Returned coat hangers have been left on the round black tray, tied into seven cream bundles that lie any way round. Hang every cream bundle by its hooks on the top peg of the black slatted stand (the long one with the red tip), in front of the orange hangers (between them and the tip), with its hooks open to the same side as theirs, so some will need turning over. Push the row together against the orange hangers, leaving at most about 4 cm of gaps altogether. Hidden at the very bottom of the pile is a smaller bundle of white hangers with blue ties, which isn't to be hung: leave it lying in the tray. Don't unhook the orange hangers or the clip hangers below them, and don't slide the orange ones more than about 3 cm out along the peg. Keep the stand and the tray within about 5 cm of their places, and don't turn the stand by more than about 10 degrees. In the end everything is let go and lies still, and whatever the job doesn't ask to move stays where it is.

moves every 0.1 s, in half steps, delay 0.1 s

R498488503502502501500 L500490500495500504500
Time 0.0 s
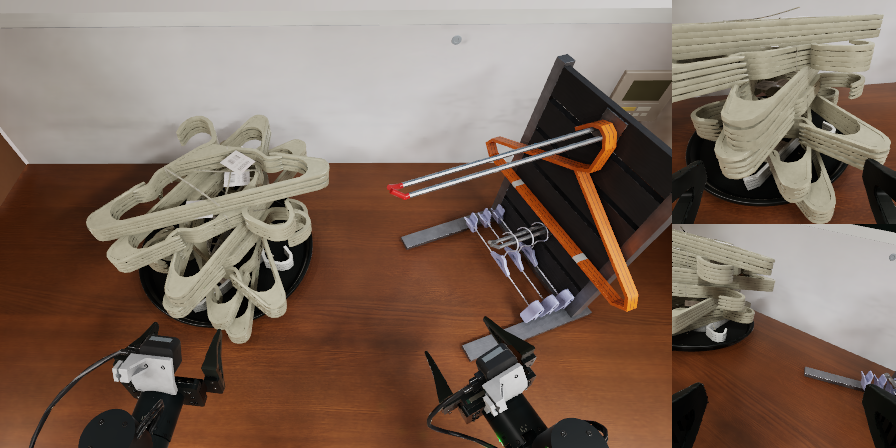C553 R540646312458503591588475542095 L443652318512509599599502488095

R497476505502506501500 L501482498489502507500
R493438512507512504500 L503450499479504516486
R494398518514522508500 L506412501476508525486
R498352522521536515500 L510390515468516535478
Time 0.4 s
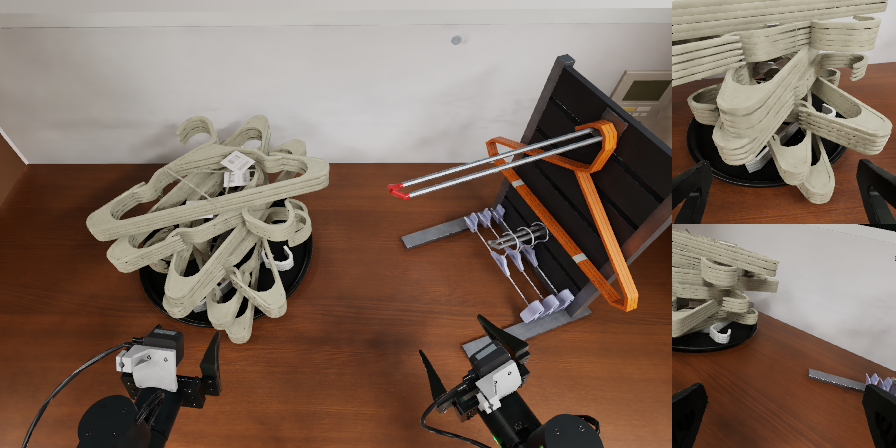C553 R536641312457501590587475542095 L443651317511527596599506487081

R509338528522548522500 L511386525463522539485
R525340529518560529500 L520390542461530542479
R539352525512570535500 L523394551462536540485
R544382516504570537500 L529404561463544536493
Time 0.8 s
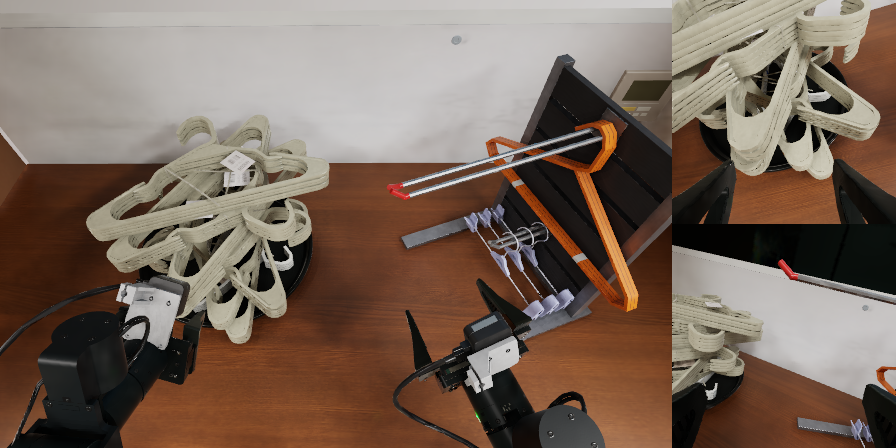C553 R531618315468487594593479529095 L444638321513554583595517474056

R548408509498570536500 L533412566466550531500
R546444504494560529500 L541420573471556522500
R541464501495548525500 L543428576475558515500
R536480498495534516500 L547430578483564506500
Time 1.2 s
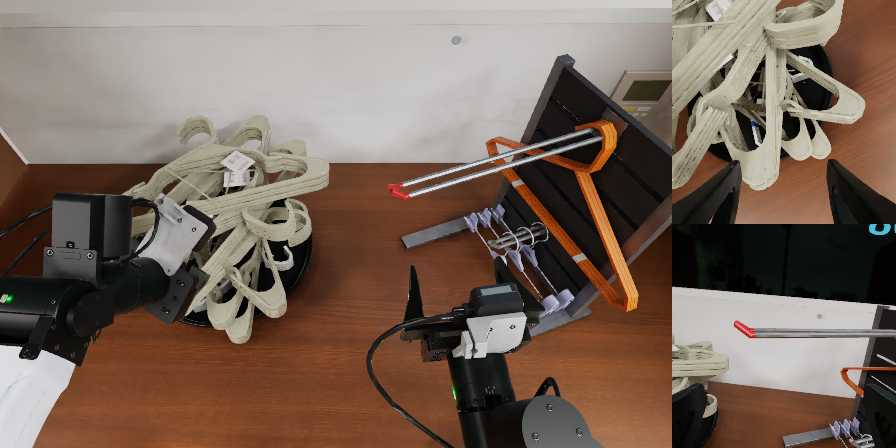C553 R533605316498485599600494501095 L449628332520581555581518444052

R525482496497520512500 L548432579488566500500
R516482496501512510500 L552440581498570496500
R508480498501506510500 L554442583505574491500
R504482498502502508500 L549452575515572490500
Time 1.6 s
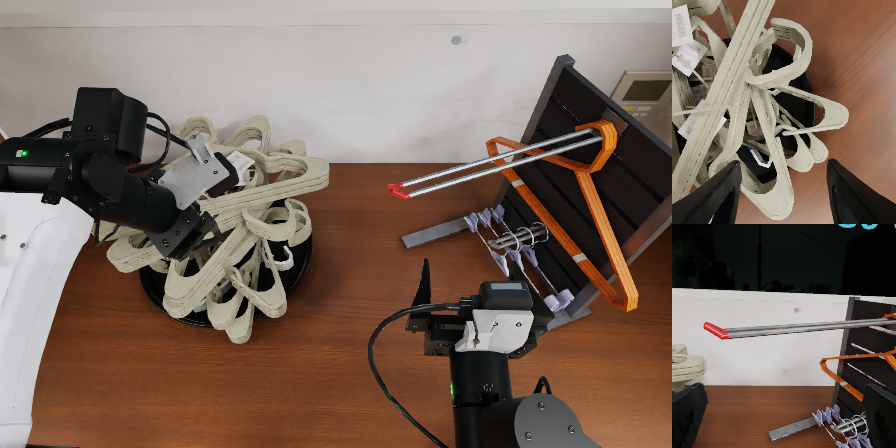C553 R536605316507487599600496492095 L454621344532587538563510423052

R501482498502500508500 L543458569523568488500
R499488497 L534466548522554490500
R498492499 L526472534521544492500
L518478517516528493500
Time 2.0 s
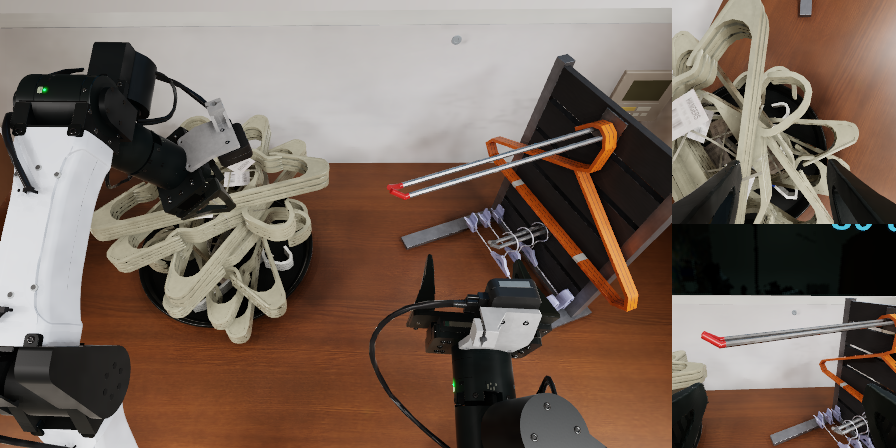C553 R537603316508486599600499492095 L459618354545584530538513408052

L511482509513518494500
L507486504509510493500
L505488503506506494500
L503488502504504493500
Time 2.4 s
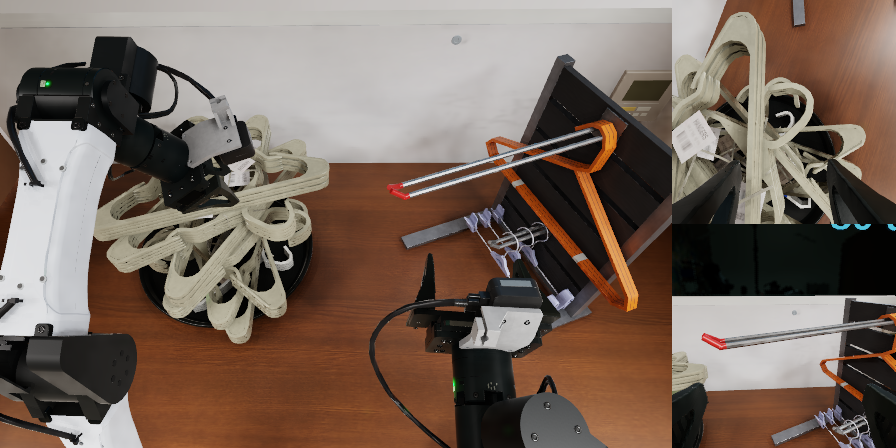C553 R537603316508486599600500492095 L461617356548583530530516406052

L503488502504504493500
L502490504505504496500
L502492504
L503496502
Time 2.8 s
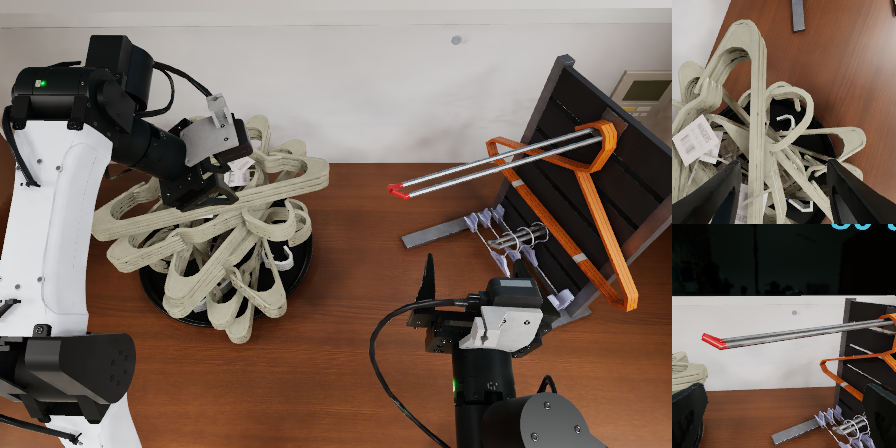C553 R537603316508486599600500492095 L461615356550581530529517406052

hold
hold
L499504502
hold
hold
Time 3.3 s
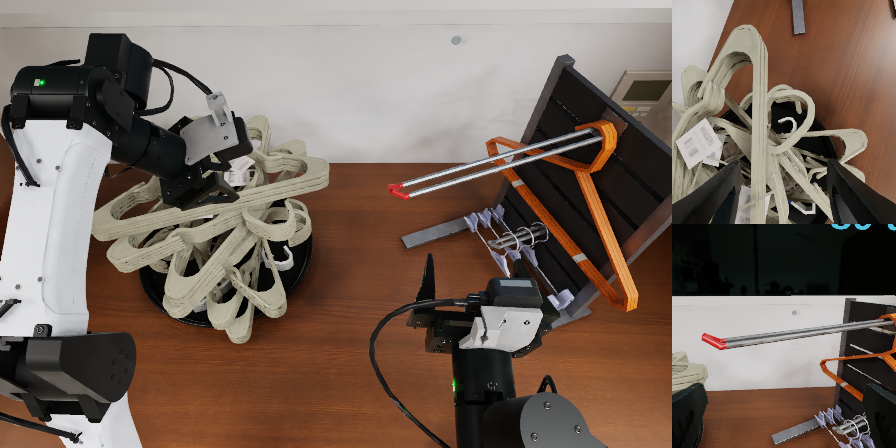C553 R537603316508486599600500492095 L461615356551581531529517406052

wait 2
L503508511498498499500
L506514522
L518534545496500495500
L525550564495500492500
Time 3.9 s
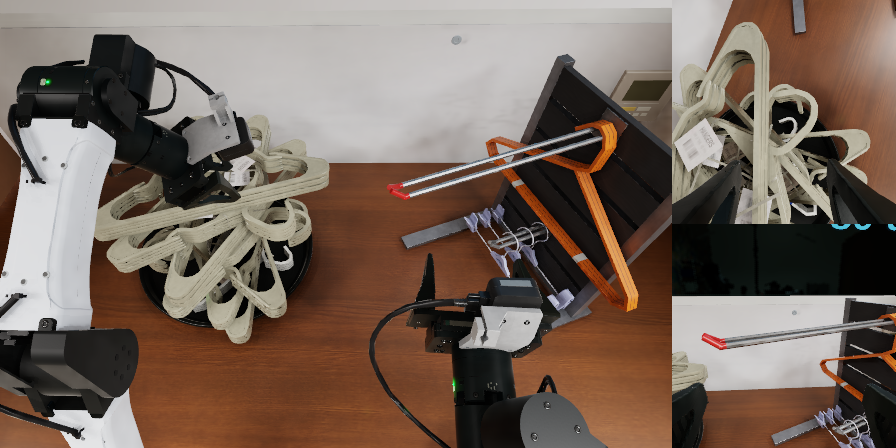C553 R537603316508486599600500492095 L461617358551581530529517406052

L533568566491498492500
L539580560484498491500
L540574535480498495500
L537568520479498497500
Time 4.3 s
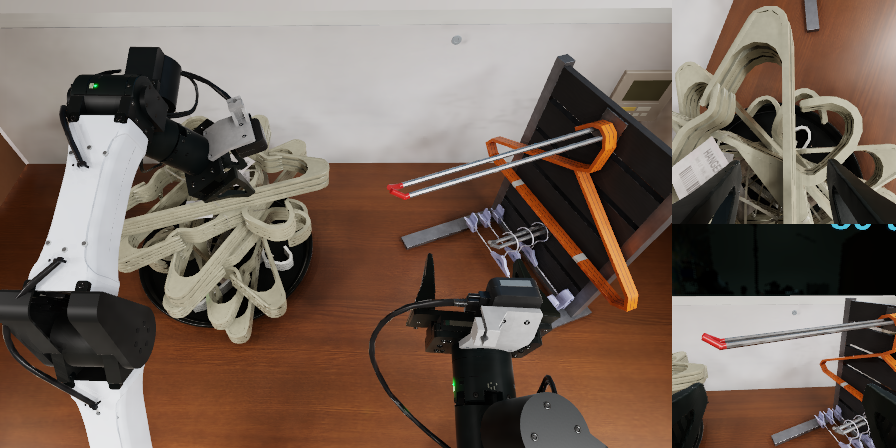C553 R537603316508486599600500492095 L465631370553581525529510405052

L530542508487498499500
L521524503491498499500
L516512500493498500492
L512512500495496501492
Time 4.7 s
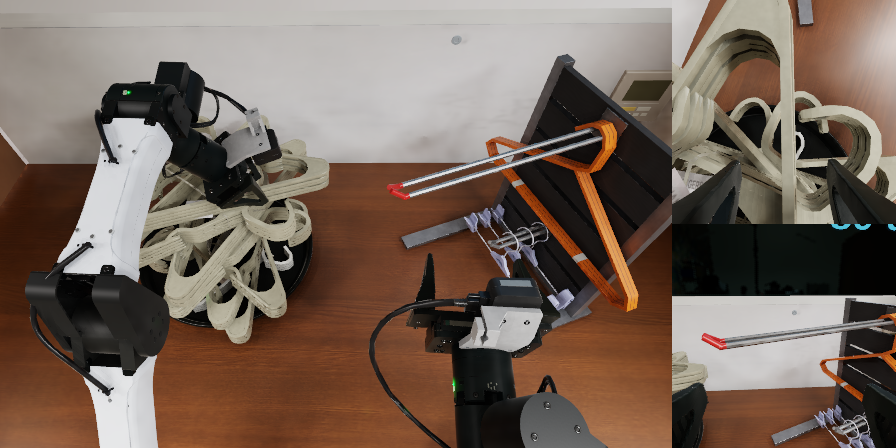C553 R537603316508486599600500492095 L468636371553582521529505404050

L510508499496498500488
L509504496496498500491
L509504496497498501487
L509504496497498501491
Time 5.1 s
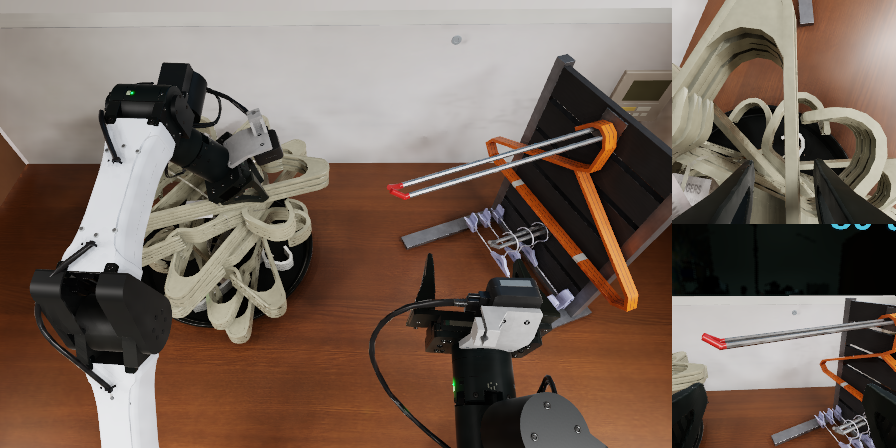C553 R537603316508486599600500492095 L468637372553582520529505405034

L508506495497498501488
L505506496497498501492
L500502496499498502476
L499494497501498503479
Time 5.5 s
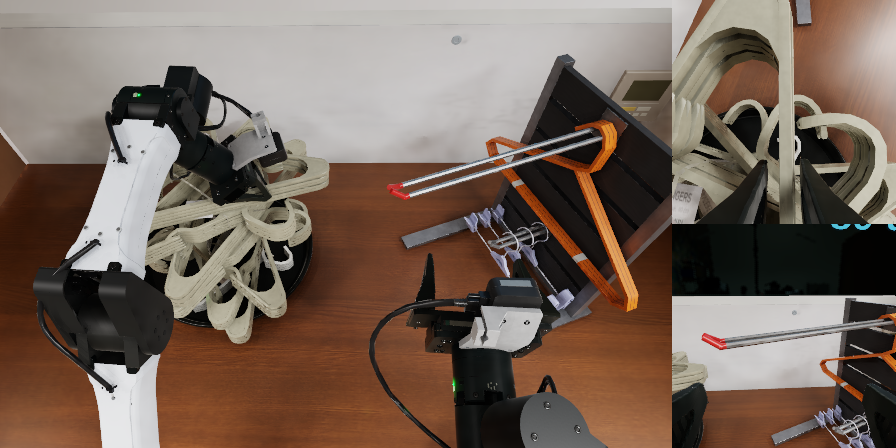C553 R537603316508486599600500492095 L469638372553582519530502405013

L497494498501500503495
L497494498
L498486499504500500500
L497480501507500500500
L498466499512500500497
L498452499518500497497
L498438499522500494497
L498424496525500494497
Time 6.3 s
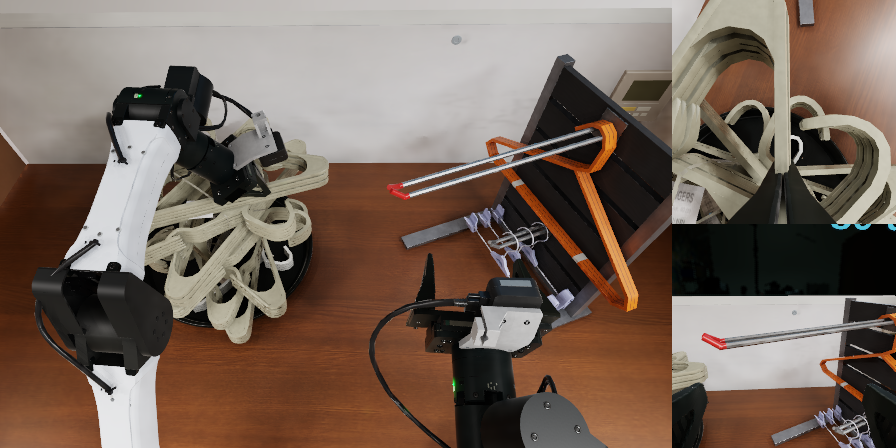C553 R537603316508486599600500492095 L469637372553582522531505405003

L499428495522502494497
L499438495519502495497
L499454497515502495497
L501460498512502495497
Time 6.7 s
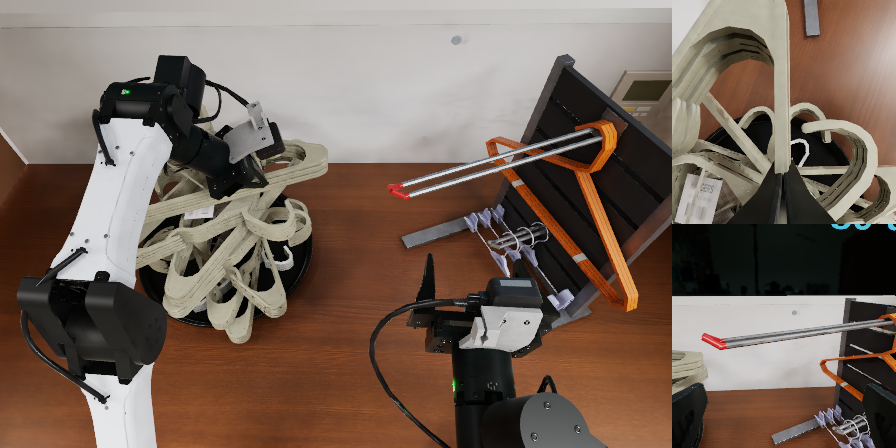C553 R537603316508486599600500492095 L469632372554580526531510405003

L499462497512502495497
L499462497512502495497
L499462497512502495497
L500462496512502495497
L500468496509502496497
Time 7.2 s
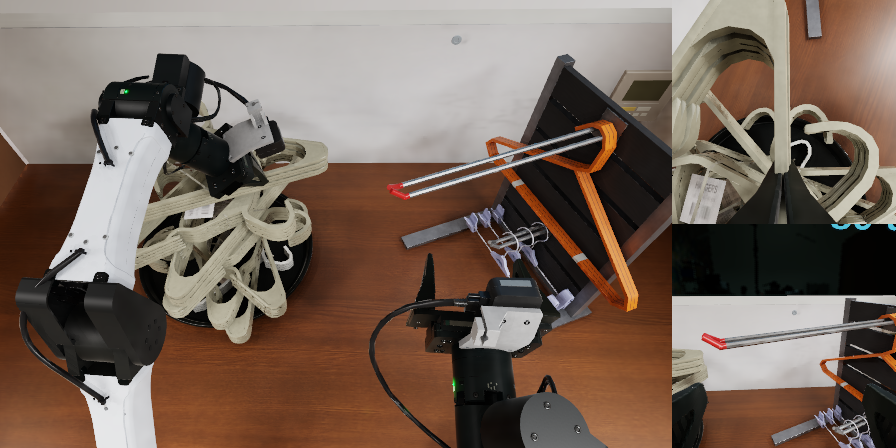C553 R537603316508486599600500492095 L469630372554579528531512406003

L503478495506504497497
L503494499
hold
hold
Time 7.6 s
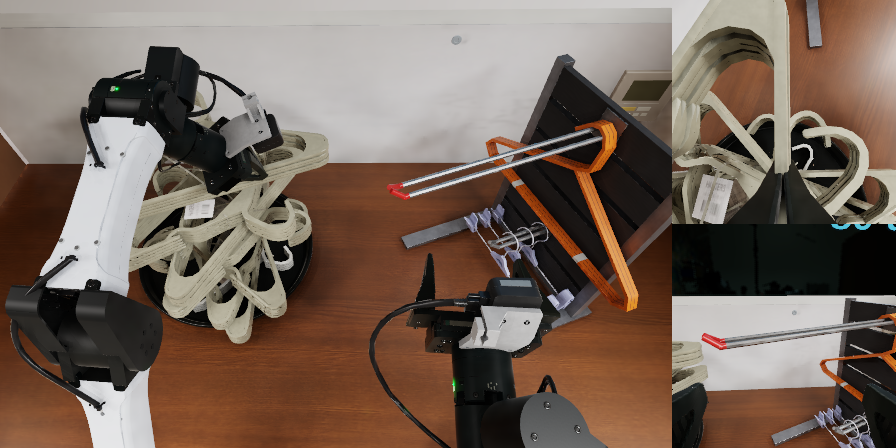C553 R537603316508486599600500492095 L470627371555578530531514406003

L499502502
L498504503
L498504503
L498502503
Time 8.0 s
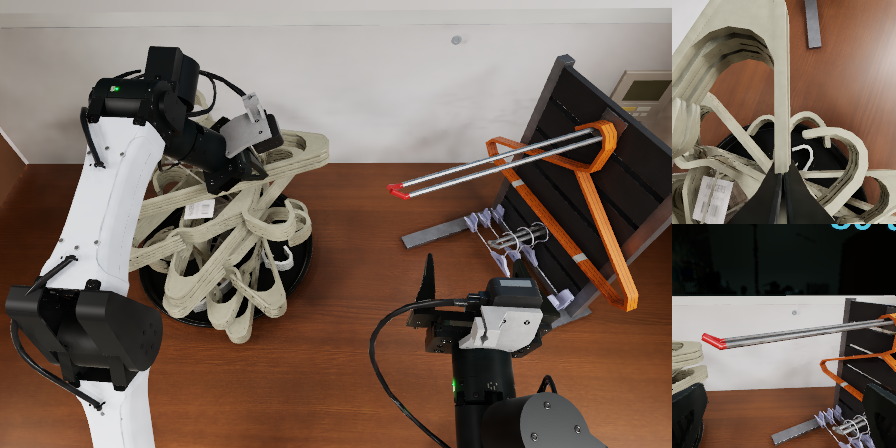C553 R537603316508486599600500492095 L470627371556577530530515406003

L499502502
L498502503
L498504503
L498504503
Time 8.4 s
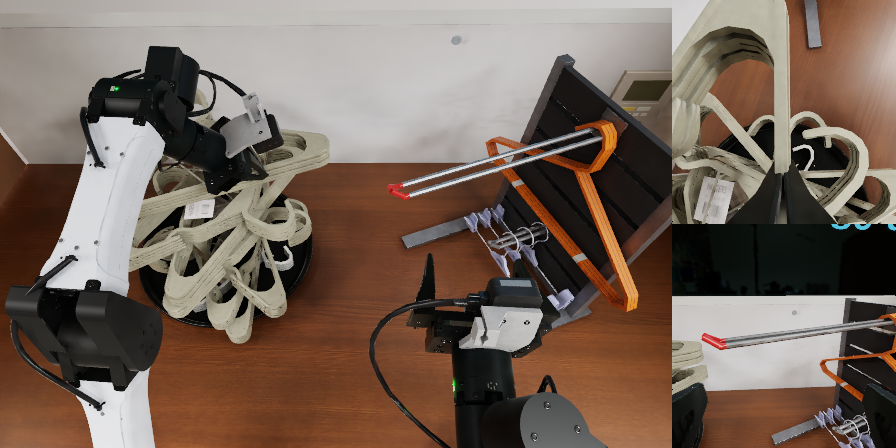C553 R537603316508486599600500492095 L470627371556577530530515406003

L499506502
L499506502
L499506502
L499506502
L499506502
L502504501
L502496504507504500497
L505486508517508498497
L510466506539520497497
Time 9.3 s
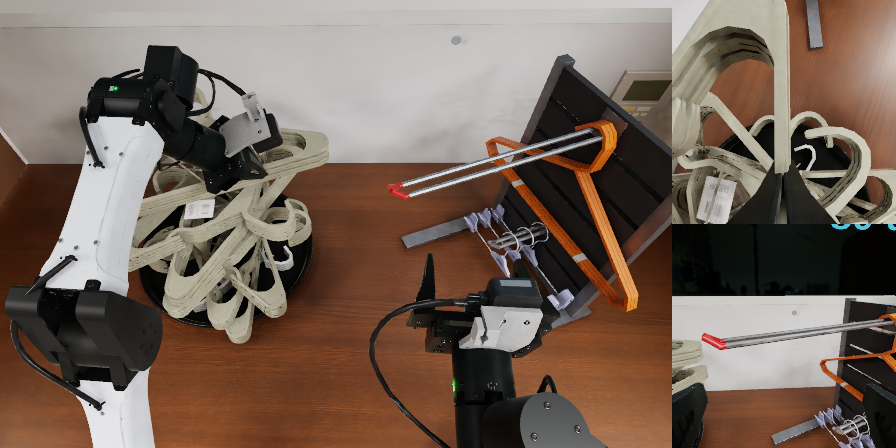C553 R537603316508486599600500492095 L470627373556577532529517406003

L514450492555532497497
L520426466575544498497
L524414442589554499497
L530436413590560502497
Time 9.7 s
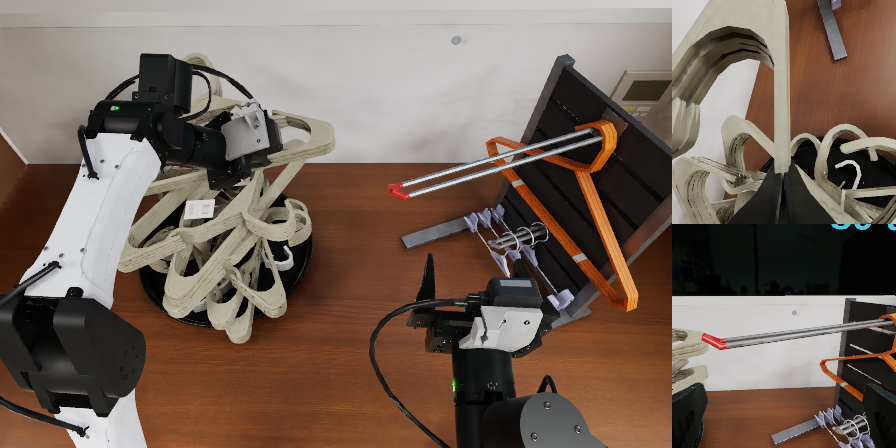C553 R537603316508486599600500492095 L472623376563564545517545412003

L533466401586562504497
L536500384583562505497
L538518376583564505497
L545526357587566502497
